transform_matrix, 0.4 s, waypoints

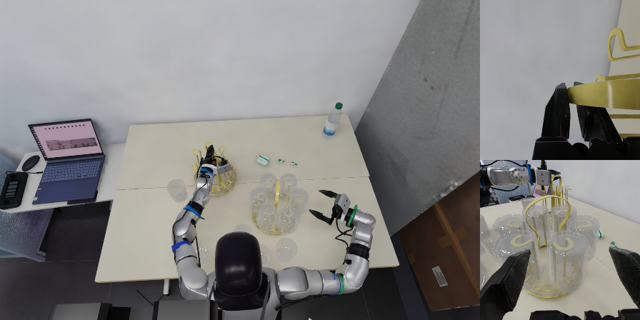R 277 -286 205, 58 80 -19, 81 -58 3, 81. L 537 96 223, 99 -17 -2, -2 0 -100, 7. Camera -129 -6 1128, 55 -1 -83, -6 -100 -3
right matrix: 0.084 0.813 0.576 0.277 0.171 -0.581 0.796 -0.286 0.982 0.032 -0.187 0.205; gripper: 0.081
left matrix: -0.169 -0.020 0.985 0.537 -0.986 0.004 -0.169 0.096 0.000 -1.000 -0.021 0.223; gripper: 0.007

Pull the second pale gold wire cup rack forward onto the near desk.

right matrix: 0.037 0.891 0.453 0.286 0.275 -0.445 0.852 -0.235 0.961 0.093 -0.262 0.219; gripper: 0.082
left matrix: -0.163 -0.007 0.987 0.535 -0.987 0.002 -0.163 0.096 0.000 -1.000 -0.007 0.259; gripper: 0.000
